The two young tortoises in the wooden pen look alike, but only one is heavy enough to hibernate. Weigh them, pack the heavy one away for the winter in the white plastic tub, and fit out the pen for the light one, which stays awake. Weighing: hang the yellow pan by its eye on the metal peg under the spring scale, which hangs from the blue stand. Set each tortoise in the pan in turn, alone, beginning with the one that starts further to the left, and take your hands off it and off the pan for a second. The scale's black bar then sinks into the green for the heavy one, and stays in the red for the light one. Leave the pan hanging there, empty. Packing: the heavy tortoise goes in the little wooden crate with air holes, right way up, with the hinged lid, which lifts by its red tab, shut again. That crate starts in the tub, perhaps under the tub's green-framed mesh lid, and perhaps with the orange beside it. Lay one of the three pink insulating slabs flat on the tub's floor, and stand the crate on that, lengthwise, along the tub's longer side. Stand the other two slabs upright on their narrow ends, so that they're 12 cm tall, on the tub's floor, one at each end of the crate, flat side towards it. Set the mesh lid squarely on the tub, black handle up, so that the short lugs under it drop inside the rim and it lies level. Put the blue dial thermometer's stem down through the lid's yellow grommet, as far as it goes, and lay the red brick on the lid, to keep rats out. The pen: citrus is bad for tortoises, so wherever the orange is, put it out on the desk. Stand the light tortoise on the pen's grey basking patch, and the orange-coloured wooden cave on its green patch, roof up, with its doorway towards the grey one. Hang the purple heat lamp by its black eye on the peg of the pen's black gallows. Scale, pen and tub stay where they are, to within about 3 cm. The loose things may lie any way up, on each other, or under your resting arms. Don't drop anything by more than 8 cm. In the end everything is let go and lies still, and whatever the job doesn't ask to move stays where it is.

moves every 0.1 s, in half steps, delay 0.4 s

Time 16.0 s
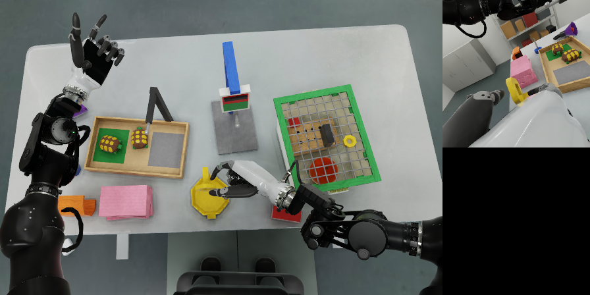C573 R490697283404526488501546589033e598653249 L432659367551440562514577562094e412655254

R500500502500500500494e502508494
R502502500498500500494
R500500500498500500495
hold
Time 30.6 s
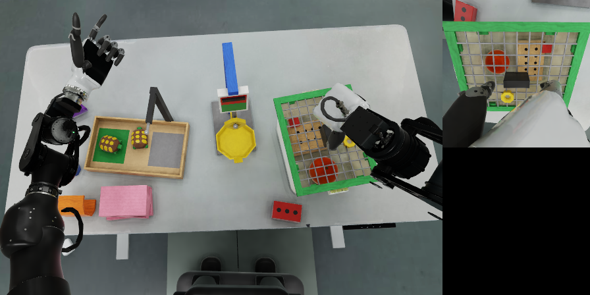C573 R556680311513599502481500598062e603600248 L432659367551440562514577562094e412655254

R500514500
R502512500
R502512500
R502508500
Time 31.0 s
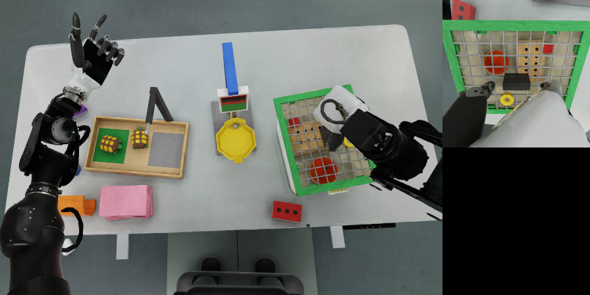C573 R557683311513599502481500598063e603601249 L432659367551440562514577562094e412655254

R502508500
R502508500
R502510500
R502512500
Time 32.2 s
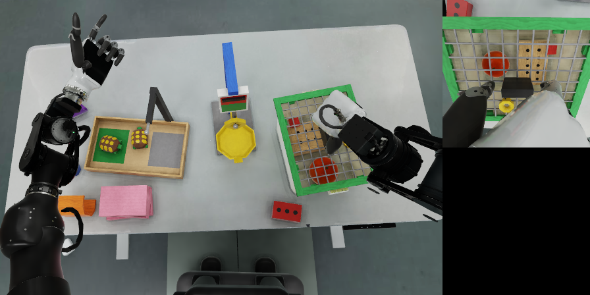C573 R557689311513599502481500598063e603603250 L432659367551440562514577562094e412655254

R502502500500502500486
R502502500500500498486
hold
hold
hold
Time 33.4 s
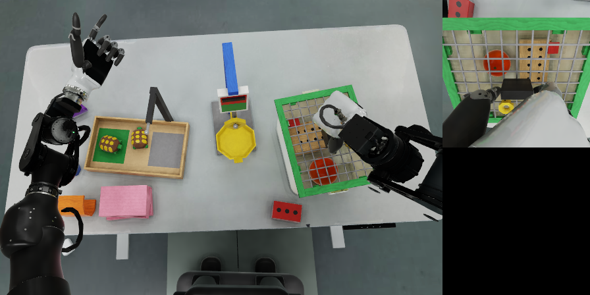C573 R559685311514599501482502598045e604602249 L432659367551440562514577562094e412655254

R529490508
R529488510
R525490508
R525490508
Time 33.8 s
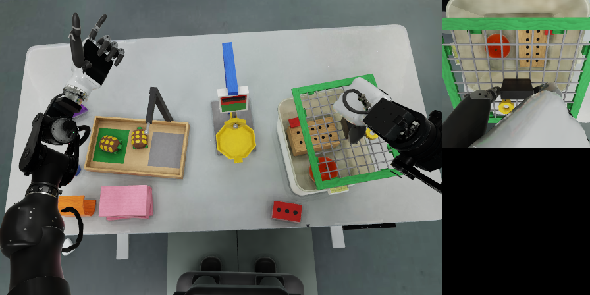C573 R568679313515599500483502599045e607599244 L432659367551440562514577562094e412655254

R527492508500502502490
R529492508
R529494508
R525494508
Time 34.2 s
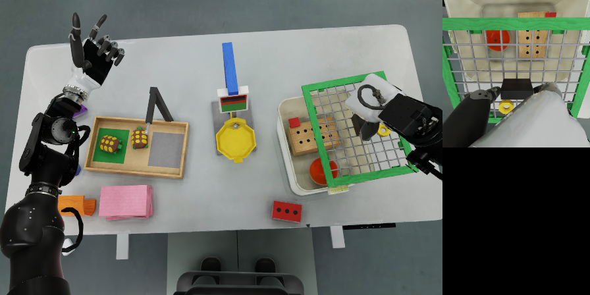C573 R573677314515599500483502599045e609599241 L432659367551440562514577562094e412655254

R525496508
R528496506
R532498506
R532498506500502502490
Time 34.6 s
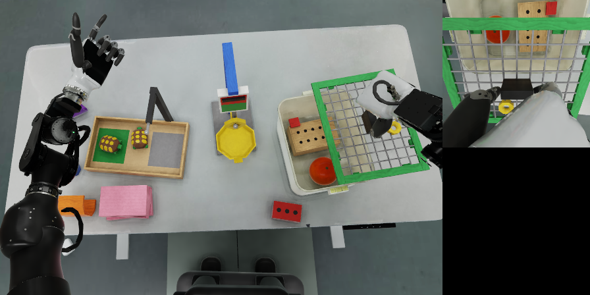C573 R579677315515599500484503599045e610599240 L432659367551440562514577562094e412655254

R528500506
R528502506
R528504504
R530504504
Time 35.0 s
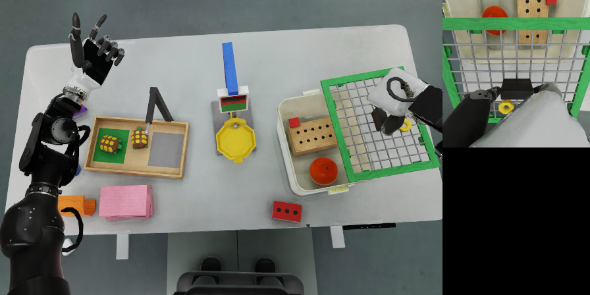C573 R584676317514599500484503599045e611599238 L432659367551440562514577562094e412655254

R530504504
R528504506
R526506506
R528508506
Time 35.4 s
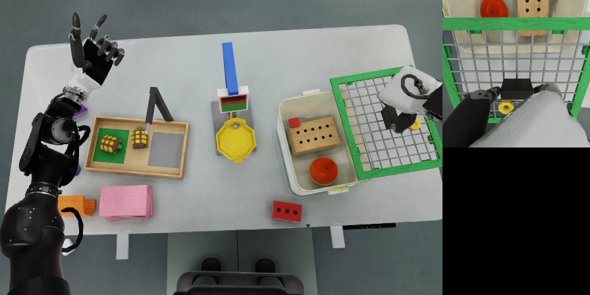C573 R590677318514599500484502599045e612600237 L432659367551440562514577562094e412655254

R530510504500502502490
R530512504
R526510504
R524512504
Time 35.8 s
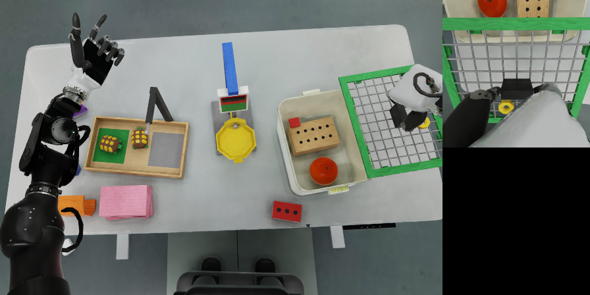C573 R595678319514599500484502599045e613601237 L432659367551440562514577562094e412655254

R524514506
R526518506
R523518508500502500490
R522518506
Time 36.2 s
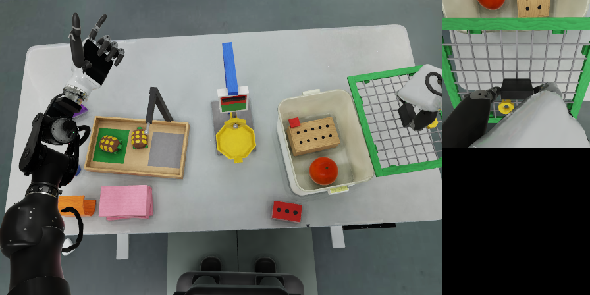C573 R600680320513599500485502599045e613602237 L432659367551440562514577562094e412655254

R518520505
R518522505
R518522507498502502490
R518522507
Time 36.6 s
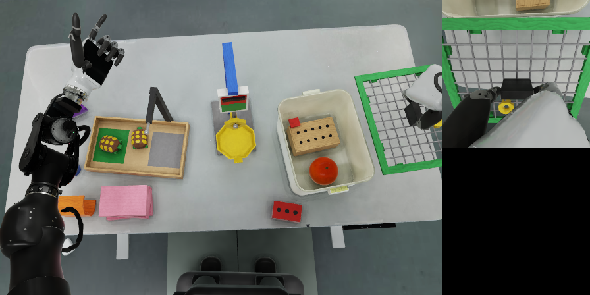C573 R605683321513599500486502599045e613604239 L432659367551440562514577562094e412655254

R516520507
R514524505
R512528505500502502490
R512530505
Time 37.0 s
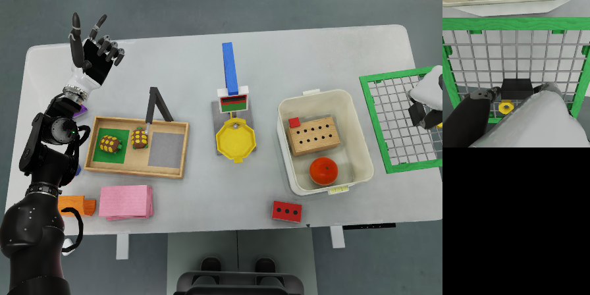C573 R609687323512599500487502599045e612606241 L432659367551440562514577562094e412655254

R512528507
R510524507
R506526506
R504528506500502500490
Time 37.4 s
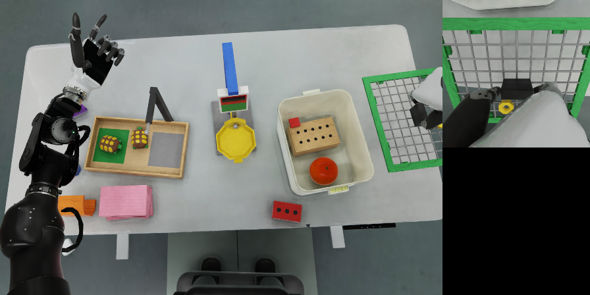C573 R612692324512599499488502599045e612609243 L432659367551440562514577562094e412655254

R502532504
R502530506
R504526506502502500490
R502528506
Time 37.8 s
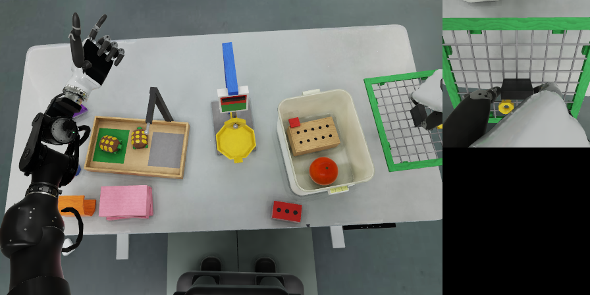C573 R614697325512599499488502599045e611612246 L432659367551440562514577562094e412655254

R500530504
R498532504
R498530504500502500490
R498528504
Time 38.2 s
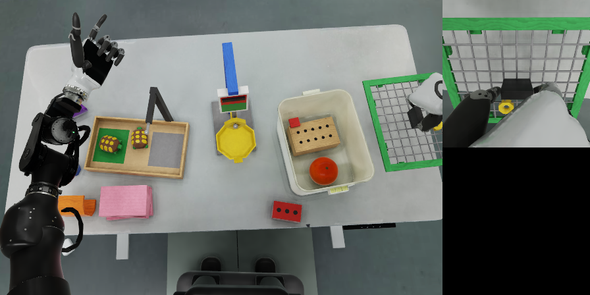C573 R615702326512599500489501599045e609616248 L432659367551440562514577562094e412655254

R496526504
R496524504502502500490
R496522502
R496520502
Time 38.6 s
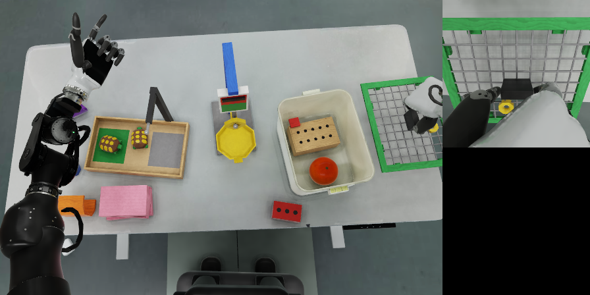C573 R615708327512599500490501600045e608619249 L432659367551440562514577562094e412655254

R496518502
R496516502
R498514502
R498512504502502500490
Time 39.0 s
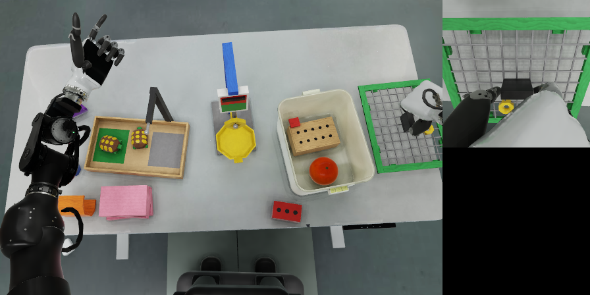C573 R615712327513599500491501600045e607622251 L432659367551440562514577562094e412655254

R498510502
R496508502
R496508502
R498510502
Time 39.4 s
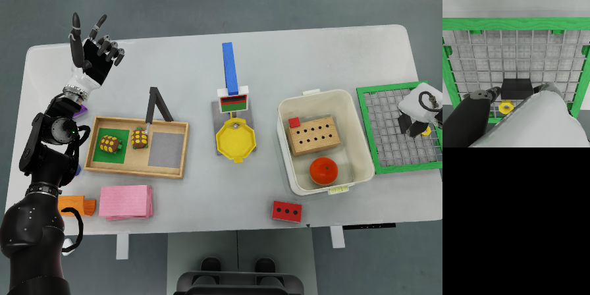C573 R615715328513599501491500600045e607624251 L432659367551440562514577562094e412655254

R498510502
R498510502
R498508502
R498510502
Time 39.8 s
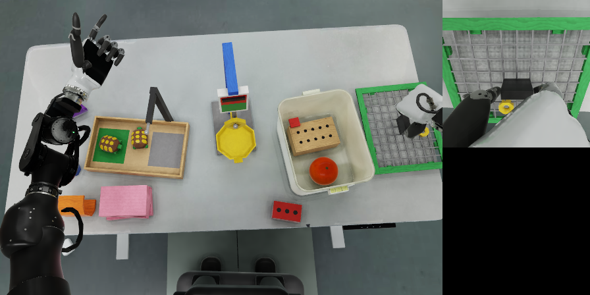C573 R615717327513599501492500600045e606626252 L432659367551440562514577562094e412655254

R498510502
R498510502
R500510502
R498506502
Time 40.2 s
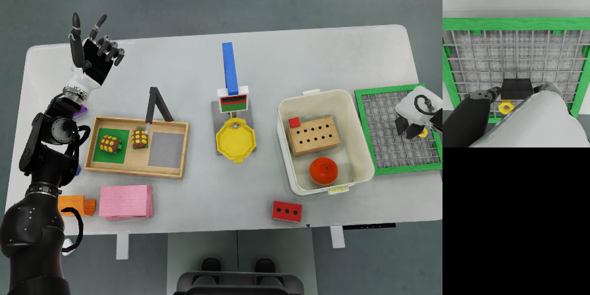C573 R615718327513599501492500600045e606627252 L432659367551440562514577562094e412655254

R496504502500500500527
R498500502500500500527
R498500502500500500517
hold
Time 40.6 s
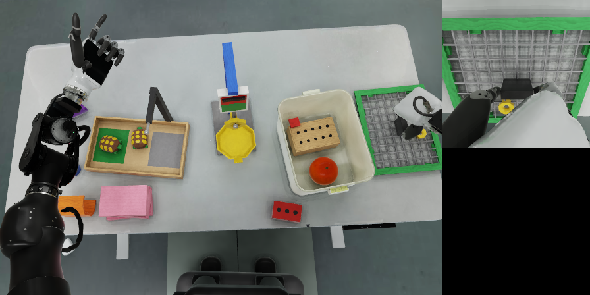C573 R615720328513599501492500600045e605628252 L432659367551440562514577562094e412655254

hold
hold
hold
hold
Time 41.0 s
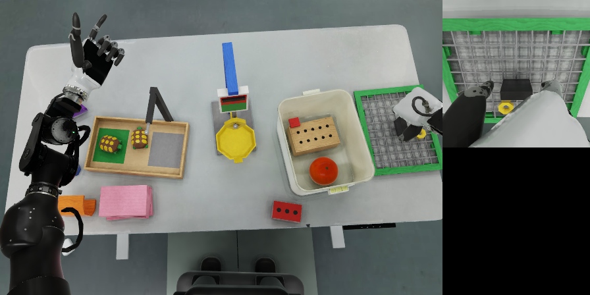C573 R614720328513599501492500600065e605628252 L432659367551440562514577562094e412655254

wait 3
R494470500
R488442497500498500500
R473412492504484496505
R455402483504474494505
R442396478504468498506
R436398473502464498505
R438420471500466496506
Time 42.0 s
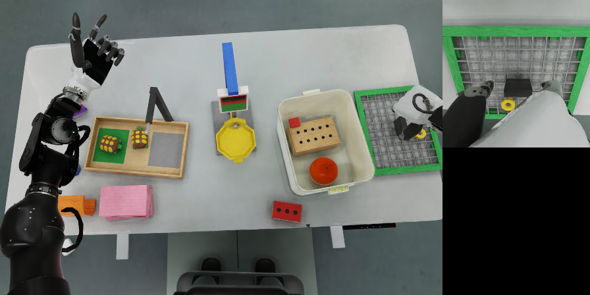C573 R611712326514599500487501599066e608620250 L432659367551440562514577562094e412655254

R438436475498470496505
R453462480498480498506
R467478489500488498505
R477490488498490498500
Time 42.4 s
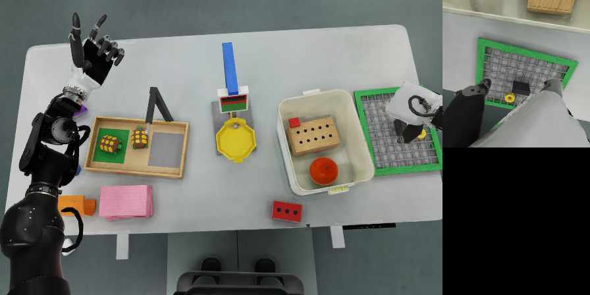C573 R598695320516599504463502593072e611608243 L432659367551440562514577562094e412655254

R475490488498490498500
R477492488498492498500
R475496490498492498500
R475498490496490496500
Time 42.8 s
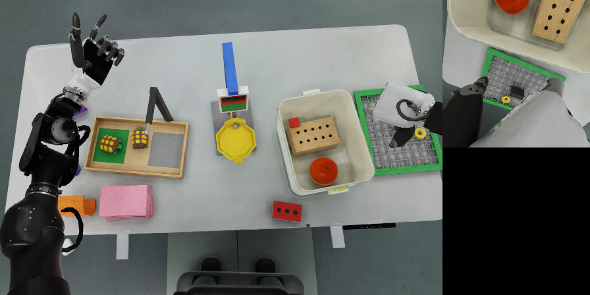C573 R590689316517598504453504588077e611603241 L432659367551440562514577562094e412655254

R473500488496490496500
R471498488498490498500
R473500490498490498500
R475502492498490498500
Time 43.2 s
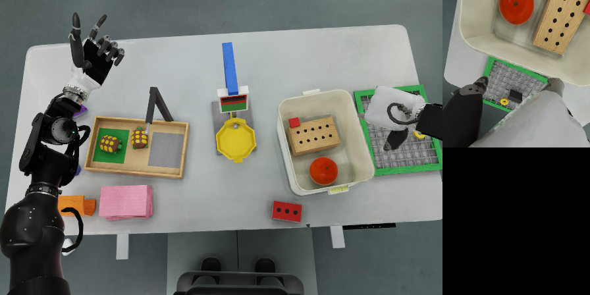C573 R585688314519598504448507585077e611602241 L432659367551440562514577562094e412655254

R473506490496490498500
R473508488496490498500
R471508488496488498500
R473508490496490498500e483490513
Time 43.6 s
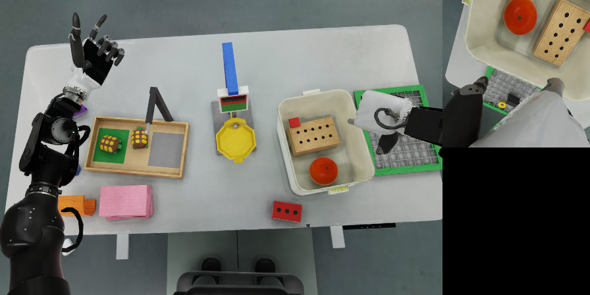C573 R580689312520598503443509581077e610601242 L432659367551440562514577562094e412655254

R475510490496488498500e483492515
R472510494498486498500
R475516490496486498500
R475520488496488500500
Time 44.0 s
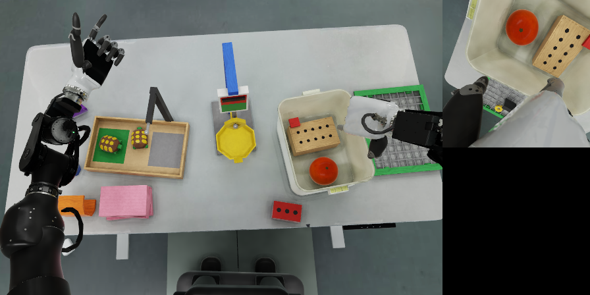C573 R575691309521598501438513577077e608601244 L432659367551440562514577562094e412655254

R479518488496488500500
R481520489496488500500
R483524489496488500500
R485528489496488500500
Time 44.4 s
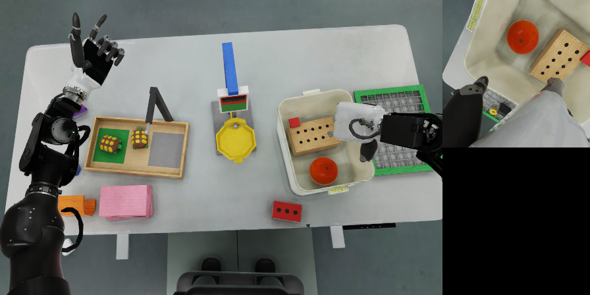C573 R570693308522597501431515571077e605601247 L432659367551440562514577562094e412655254

R485528489496488500500
R485526489496488500500e483504517
R489526489496488500500e483504517
R486522493498490500500
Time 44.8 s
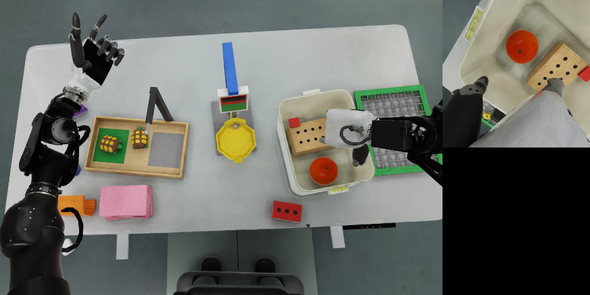C573 R566697306522597501426516565077e603602250 L432659367551440562514577562094e412655254

R490524493498490500500
R495526492498492500500
R495522492498492500500
R495520492498494500500
